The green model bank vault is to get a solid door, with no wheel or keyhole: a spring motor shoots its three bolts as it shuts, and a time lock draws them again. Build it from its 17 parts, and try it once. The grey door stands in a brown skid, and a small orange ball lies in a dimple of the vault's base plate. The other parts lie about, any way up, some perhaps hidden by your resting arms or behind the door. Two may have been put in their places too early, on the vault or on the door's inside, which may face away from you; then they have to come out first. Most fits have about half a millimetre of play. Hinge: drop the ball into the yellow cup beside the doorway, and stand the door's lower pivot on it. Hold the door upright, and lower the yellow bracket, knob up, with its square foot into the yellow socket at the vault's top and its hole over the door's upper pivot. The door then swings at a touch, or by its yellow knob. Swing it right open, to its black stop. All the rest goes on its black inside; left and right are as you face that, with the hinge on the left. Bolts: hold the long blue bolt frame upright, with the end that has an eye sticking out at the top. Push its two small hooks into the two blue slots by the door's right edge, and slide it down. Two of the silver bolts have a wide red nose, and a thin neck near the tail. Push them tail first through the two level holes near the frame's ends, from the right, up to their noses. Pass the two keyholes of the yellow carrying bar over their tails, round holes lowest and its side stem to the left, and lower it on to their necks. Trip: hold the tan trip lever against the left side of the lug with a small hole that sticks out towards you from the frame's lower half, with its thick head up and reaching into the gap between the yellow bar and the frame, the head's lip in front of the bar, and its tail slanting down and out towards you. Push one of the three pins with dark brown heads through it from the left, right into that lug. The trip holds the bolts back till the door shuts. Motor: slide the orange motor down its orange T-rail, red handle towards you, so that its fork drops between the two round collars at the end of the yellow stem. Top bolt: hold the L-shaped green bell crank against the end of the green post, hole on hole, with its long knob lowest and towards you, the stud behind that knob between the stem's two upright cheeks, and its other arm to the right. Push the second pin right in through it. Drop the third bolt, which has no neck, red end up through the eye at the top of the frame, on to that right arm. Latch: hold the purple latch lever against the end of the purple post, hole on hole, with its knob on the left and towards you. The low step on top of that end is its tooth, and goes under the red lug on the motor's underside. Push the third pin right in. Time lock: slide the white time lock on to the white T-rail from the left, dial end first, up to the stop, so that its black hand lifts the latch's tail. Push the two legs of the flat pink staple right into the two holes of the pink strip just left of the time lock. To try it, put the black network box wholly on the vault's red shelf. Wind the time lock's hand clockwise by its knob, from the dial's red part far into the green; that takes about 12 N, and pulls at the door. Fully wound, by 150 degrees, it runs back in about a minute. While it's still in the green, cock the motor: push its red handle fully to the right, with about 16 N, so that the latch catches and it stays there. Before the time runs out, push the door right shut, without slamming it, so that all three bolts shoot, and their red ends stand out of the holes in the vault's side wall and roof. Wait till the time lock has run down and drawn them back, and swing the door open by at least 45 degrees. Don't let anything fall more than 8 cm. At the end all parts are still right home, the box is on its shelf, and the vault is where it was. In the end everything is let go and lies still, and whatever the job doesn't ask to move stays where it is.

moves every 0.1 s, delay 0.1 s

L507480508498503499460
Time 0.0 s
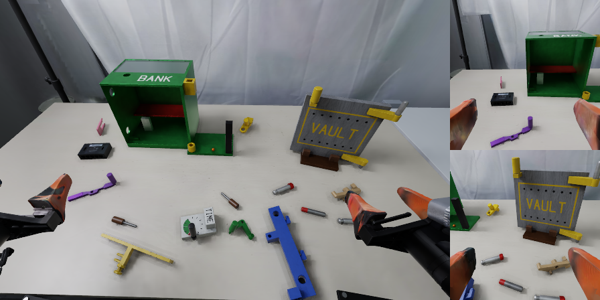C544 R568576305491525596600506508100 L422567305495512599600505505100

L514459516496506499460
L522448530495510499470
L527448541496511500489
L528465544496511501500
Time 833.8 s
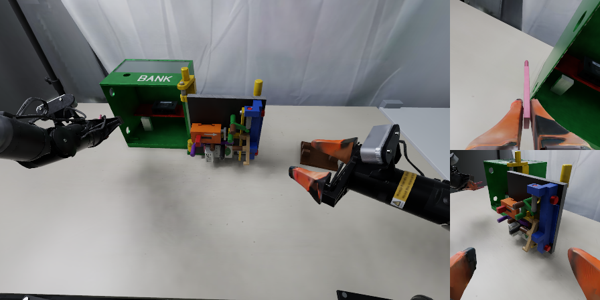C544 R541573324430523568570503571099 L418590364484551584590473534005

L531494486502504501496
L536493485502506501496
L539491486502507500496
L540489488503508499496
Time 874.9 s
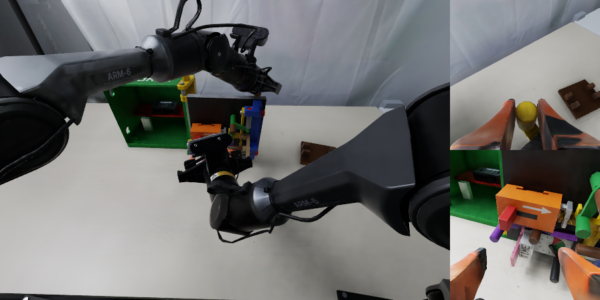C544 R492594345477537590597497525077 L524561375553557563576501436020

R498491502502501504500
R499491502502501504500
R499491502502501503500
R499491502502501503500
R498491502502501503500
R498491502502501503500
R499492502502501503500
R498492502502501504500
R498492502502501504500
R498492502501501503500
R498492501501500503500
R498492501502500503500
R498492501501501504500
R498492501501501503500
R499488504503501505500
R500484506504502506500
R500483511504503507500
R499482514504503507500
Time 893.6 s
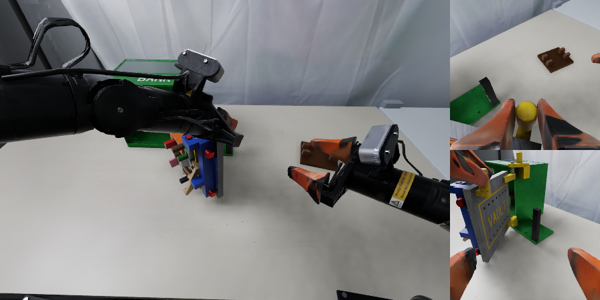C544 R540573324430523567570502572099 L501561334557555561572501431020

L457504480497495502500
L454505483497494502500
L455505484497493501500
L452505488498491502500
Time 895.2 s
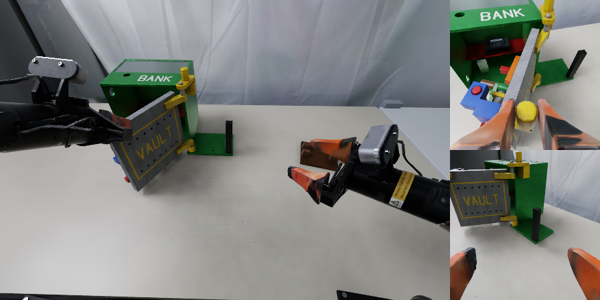C544 R540573324430523567570502572099 L449561336523556580596500472020

L467502524499489501500
L470502523499491501500
L474503526499492501500
L476503528498493501500
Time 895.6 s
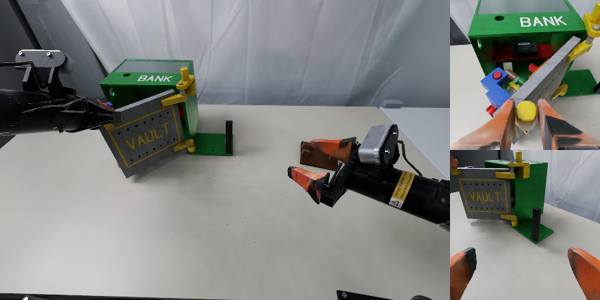C544 R540573324430523567570502572099 L437561347511555583599500487020

L480503524498494501500
L483502526498495501500
L484502529498495501500
L489502520498497501500
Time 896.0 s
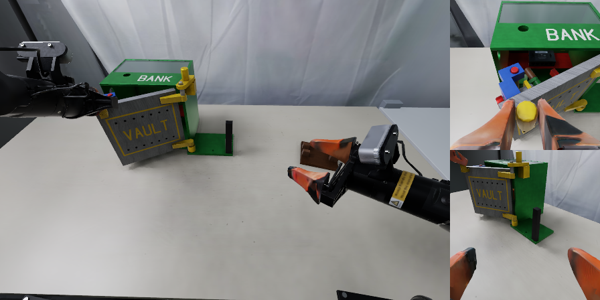C544 R540573324430523567570502572099 L431561356505555583600500495020

L491502519
L492502521498499501500
L493502523
L494502521
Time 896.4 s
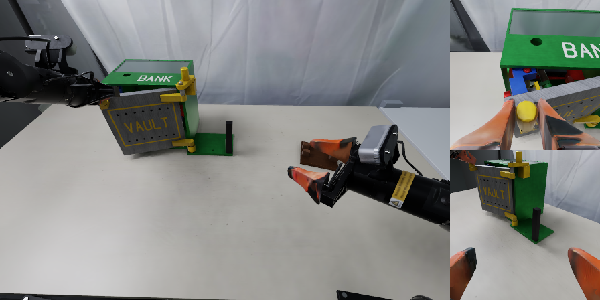C544 R540573324430523567570502572099 L427561367502555583600500498020

L496502517
L498502514498500501500
L499502510
L499502508
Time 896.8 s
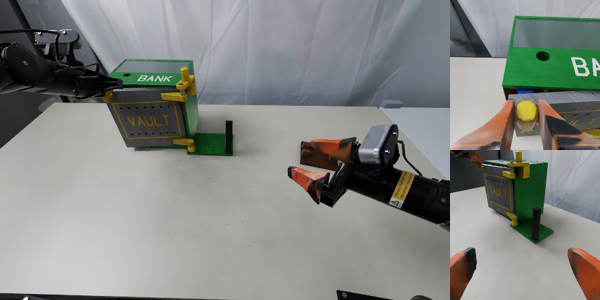C544 R540573324430523567570502572099 L426561374501555584600500499020

L499502506
L499502505
L501502503497501500500
L502502501497501500500
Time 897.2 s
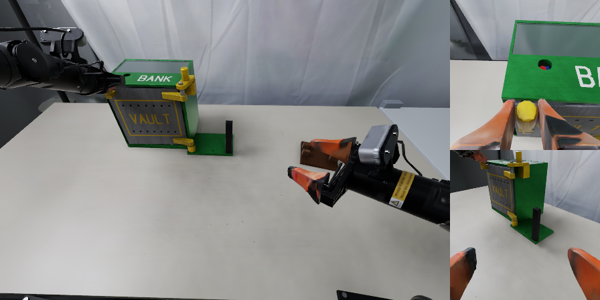C544 R540573324430523567570502572099 L426561377501555584600500499020

L503502500497501501500
L502502501497501501500
L502502503
L502502504
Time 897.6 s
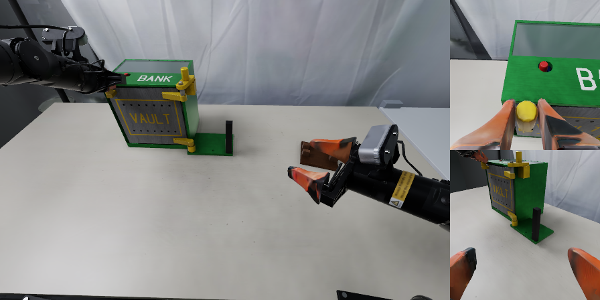C544 R540573324430523567570502572099 L426561378501556583600499499020

L502501504
L502501504
L502501504
L502501504
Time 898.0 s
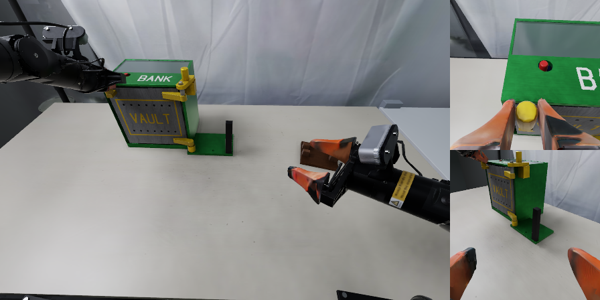C544 R540573324430523567570502572099 L426561378501557582600500499020

L502501504
L502501504
L502501504
L502501504
L502501504
L502501504
L502501504
L502501504
L502501504
L502501504
L502501504
L501500501500501500514
L499500499500500500511
L499500495500500500505
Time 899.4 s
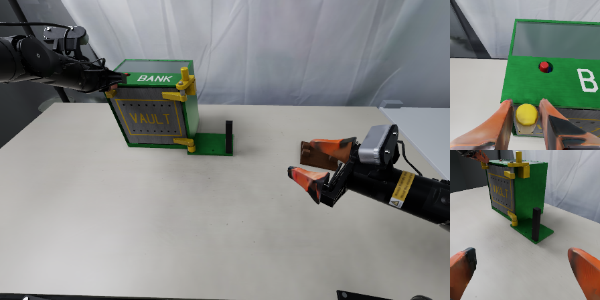C544 R540573324430523567570502572099 L426562379501557582600499500031

L499498493499500501519
L499499493499501501520
L499498493499501501510
L500498493
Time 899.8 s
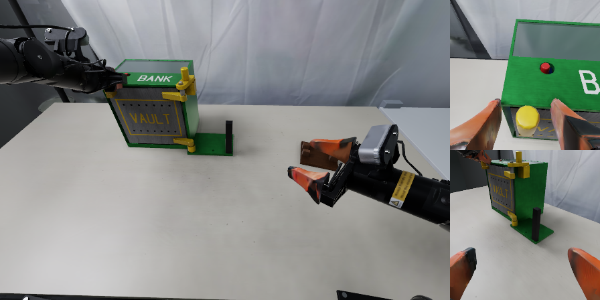C544 R540573324430523567570502572099 L426562379501556583600499500050

L500498493
L500498493
L500498493
L500498493
L499498493
L499498493
L499498493
L500498493
L500498493
L500498493
L499498493
L499498493
L499498493
L500498493
L500498493
L500498493
L500498493
L500498493
L500498493
L500499494
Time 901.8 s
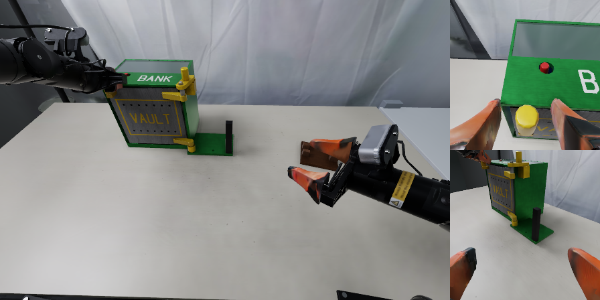C544 R540573324430523567570502572099 L426562379501556583600499499050

L500499494
L500499494
L500499494
L500498494
L500498494
L500498495
L500498495
L501498495
L500498495
L500498494
L500498495
L500498495
L501498495
L501498495
L500498495
L500498495
L500498495
L500498494
L500498495
L500498495
L500498495
L500498495
L501498495
L500498495
L500499495
L500500495
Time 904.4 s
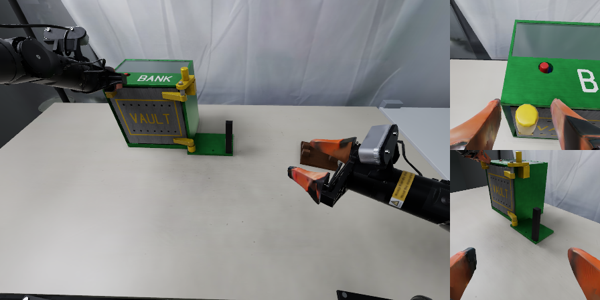C544 R540573324430523567570502572099 L426561379501556583600500499050

L500500495
L500500495
L500501495
L500501495
L500501495
L500500496
L500500496
L500500496
L500500496
L500500496
L500500496
L500500496
L500501497
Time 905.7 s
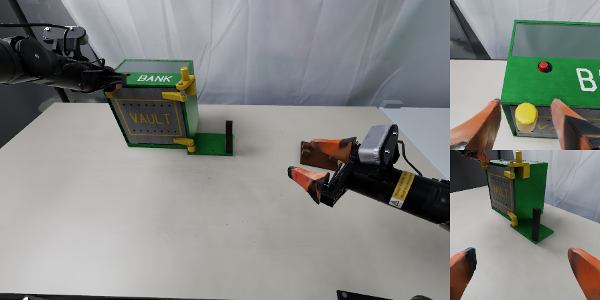C544 R540573324430523567570502572099 L426561378501556583600500499050

L500501497
L500502498
L500502498
L500502498
L500501498
L500501498
L500501498
hold
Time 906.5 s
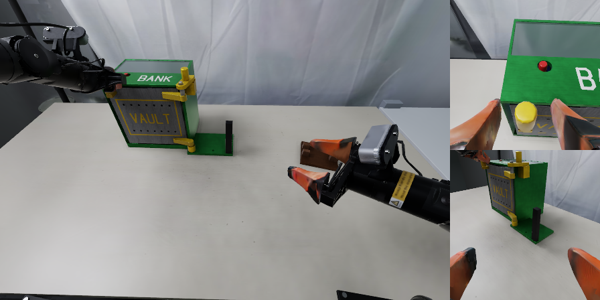C544 R540573324430523567570502572099 L426561378501557582600500499050

hold
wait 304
L500500500500500500495
L500500500500500500495
L500500500500500500490
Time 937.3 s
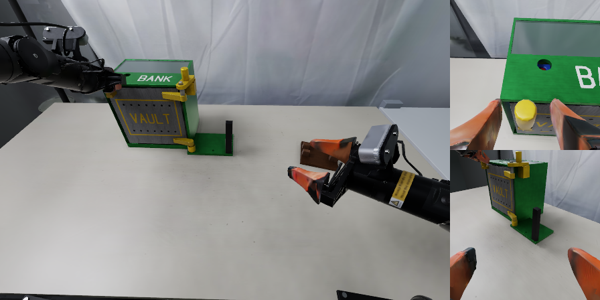C544 R540573324430523567570502572099 L426561377501557582600500499046

L500500500500500500490
L500500500500500500490
L500500500500500500490
L500500500500500500490
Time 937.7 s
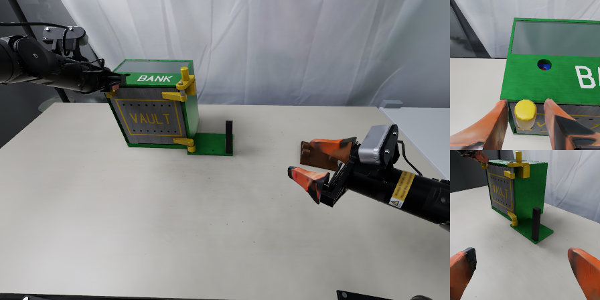C544 R540573324430523567570502572099 L426561377501557582600500499031

L500500500500500500490
L500500500500500500490
L500500500500500500490
L500500500500500500490
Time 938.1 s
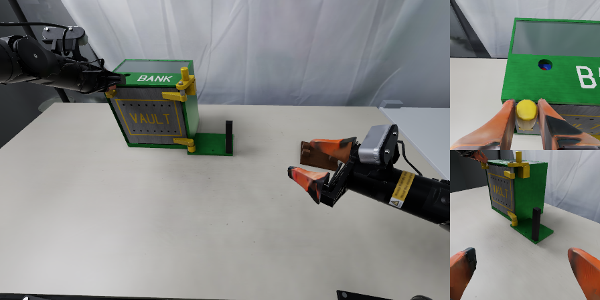C544 R540573324430523567570502572099 L426561377501557582600500499020

L501500500500500500495
L501500500500500500495
L500500497500500500495
L500501493500500500505
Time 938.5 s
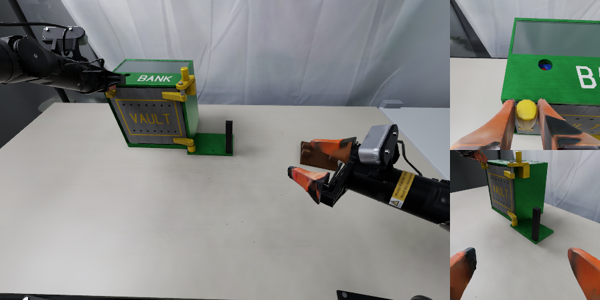C544 R540573324430523567570502572099 L426561377501557582600500499020

L502501487
L503501483500501501500
L504501476
L506502470500502500500
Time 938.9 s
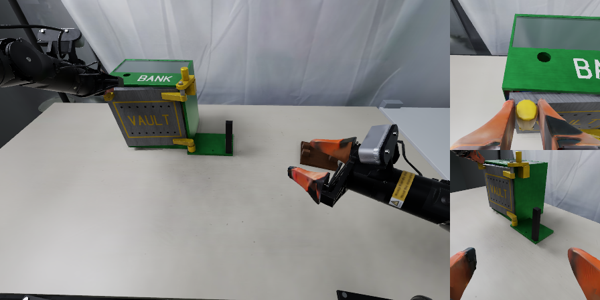C544 R540573324430523567570502572099 L426561372501557582600500499020

L510502464500503500500
L512502461500504501500
L511502470500504501500
L515502471500505501500
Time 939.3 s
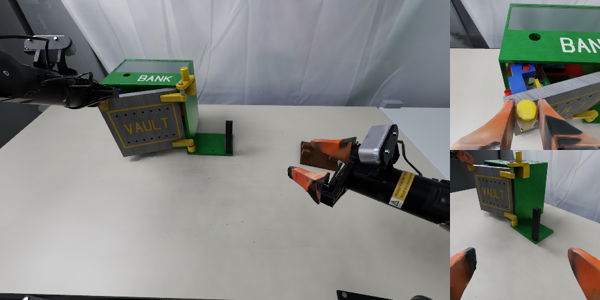C544 R540573324430523567570502572099 L428561361503557582600500497020

L519502468500507501500
L520503466500507501500
L525503467500509501500
L528503467499510501500
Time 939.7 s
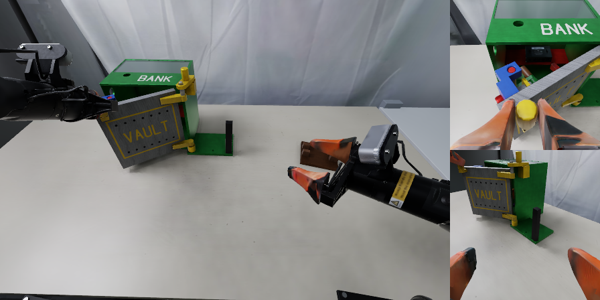C544 R540573324430523567570502572099 L434561349509556582599500490020

L528503470499511501500
L532503471499512501500
L535503472499514501500
L535503474499514501500
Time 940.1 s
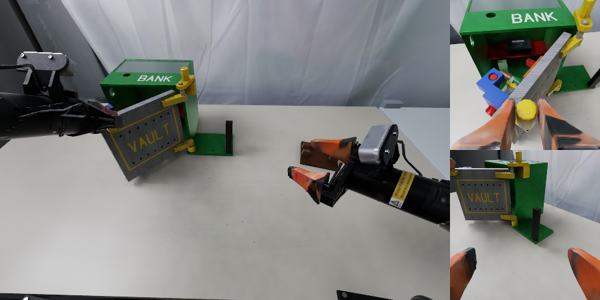C544 R540573324430523567570502572099 L444561339518556581598500478020

L537503477499515501500
L540503479499515501500
L536503483499514501500
L536503486499513501500
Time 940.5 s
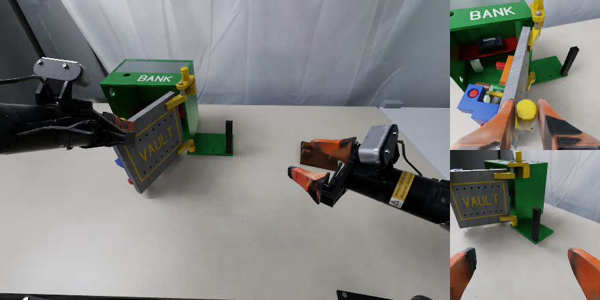C544 R540573324430523567570502572099 L455561333530556577593500464020

L533503489500512501500
L529503491500510500500
L525502494499509501500
L522502496499507501500
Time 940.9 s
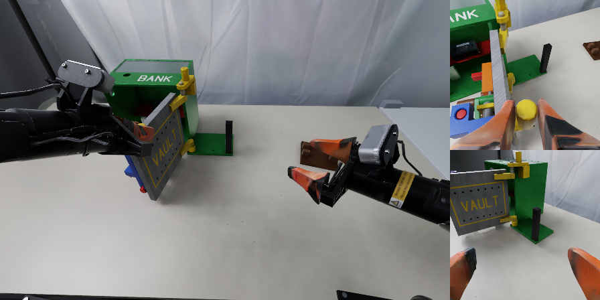C544 R540573324430523567570502572099 L465561329540556573588501452020

L521502496499507501500
L516503497499505500500
L514502498499504500500
L513502498499504501500
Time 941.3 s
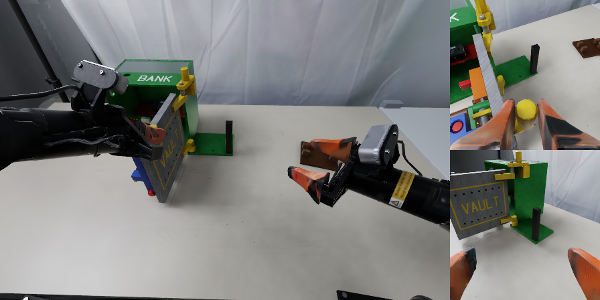C544 R540573324430523567570502572099 L470561328543556571585501447020

L513502498499504501500
L512502499499504501500
L512502499499503500500
L511502499499503500500
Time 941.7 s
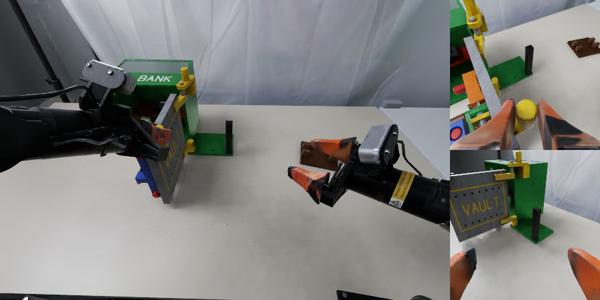C544 R540573324430523567570502572099 L473561328545556569584501445020

L509502499
L506503499
L505502499
L505502499
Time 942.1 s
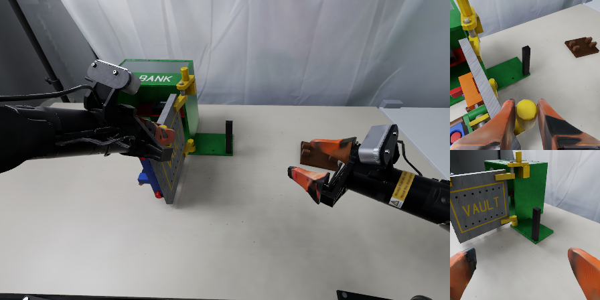C544 R540573324430523567570502572099 L474561328546556569583501444020

L505503499
L505502499
L504502499
L504502500
L504503499
L504503499
L504502499
L504502499
L504503499
L502502500500501500516
L500501501500500500516
L500501501500500500529
L500501501500500500521
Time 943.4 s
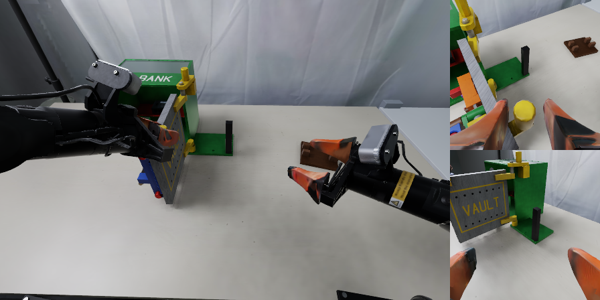C544 R540573324430523567570502572099 L475561328546556568583500444045

L500501500500500500510
hold
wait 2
L499495498500500500506
L497488495500500500506
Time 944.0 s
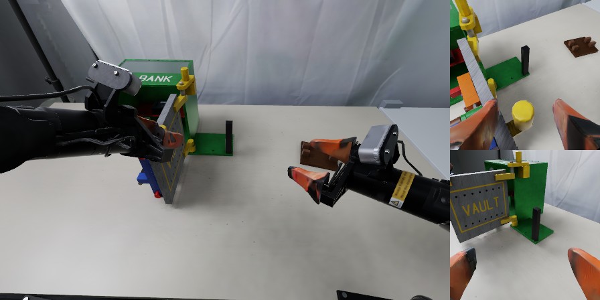C544 R540573324430523567570502572099 L474561328546556568583501444057

L493479490
L491472488
L485475490500500501510
L480480494499500501510
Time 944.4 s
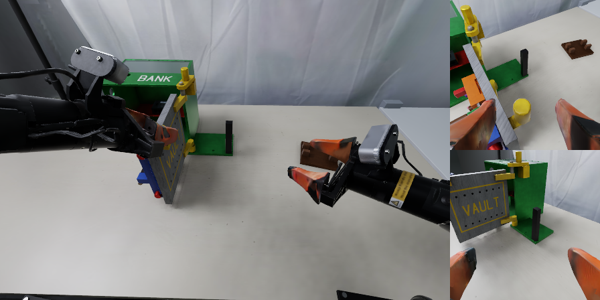C544 R540573324430523567570502572099 L472554324547556569583500444065

L471489499499500502505
L465494502
L476497501
L476500501500504500500
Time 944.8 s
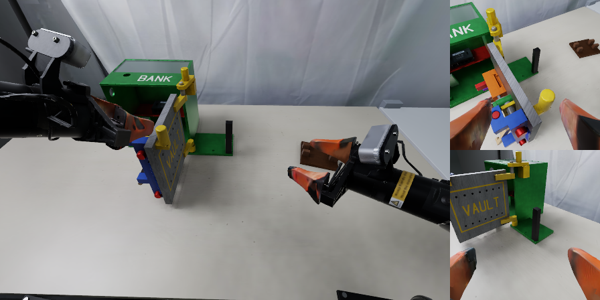C544 R540573324430523567570502572099 L462551325544557569584502445069

L471504502499503499500
L472506502499504500500
L472509501499504500500
L470513502498504499500
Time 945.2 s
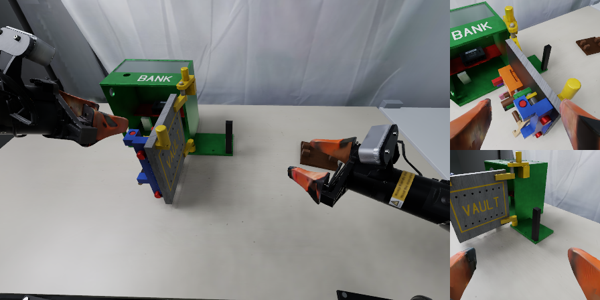C544 R540573324430523567570502572099 L450551326545556570583502444069

L472514503498504499500
L475515503499504499500
L479515503499504499500
L482514502499503498500
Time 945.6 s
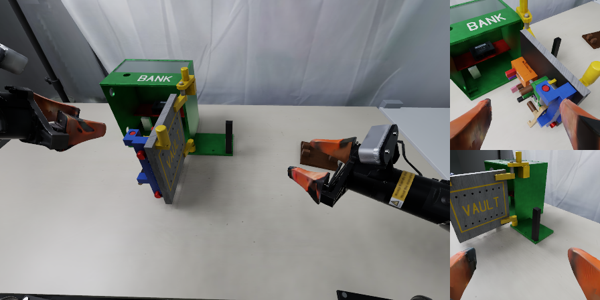C544 R540573324430523567570502572099 L439555328545557569583504444069

L487511501499503498500
L491510501498503497500
L493508501499503498500
L494507501499503497500
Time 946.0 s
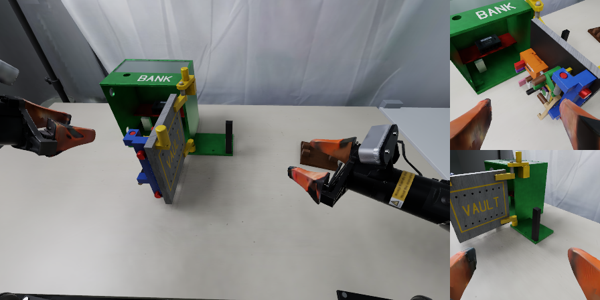C544 R540573324430523567570502572099 L434559329545557568582503443069

L496506500499502497500
L497506500499502497500
L499505500499502497500
L498505500499502497500
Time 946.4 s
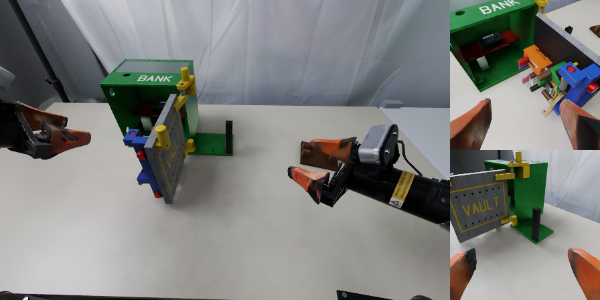C544 R540573324430523567570502572099 L431560329545557568582503443069

L498505500499502497500
L500503500499502497500
L502502500499502497500
L503501499499502497500
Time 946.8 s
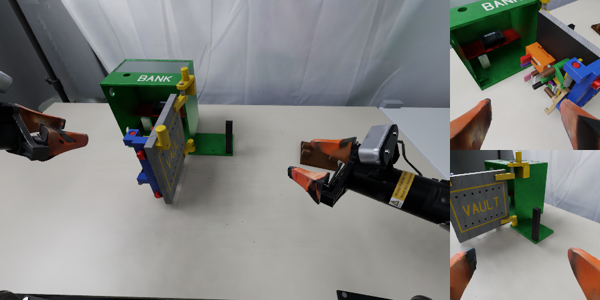C544 R540573324430523567570502572099 L430561329546558568582503443069

L503501499499502497500
L504501500499502497500
L504501500499502497500
L504500500499502497500
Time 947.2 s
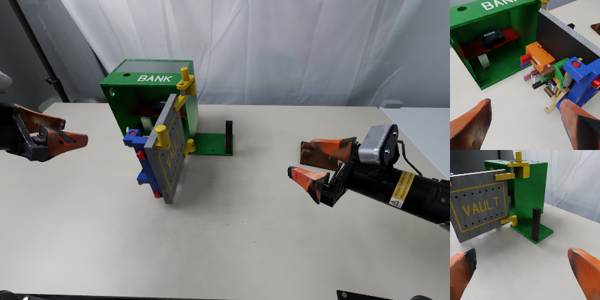C544 R540573324430523567570502572099 L429562329546558567582502442069

L504500500499502497500
L504500500499502497500
L504500500500502497500
L504499500
L503499500
L502500499
L502500499
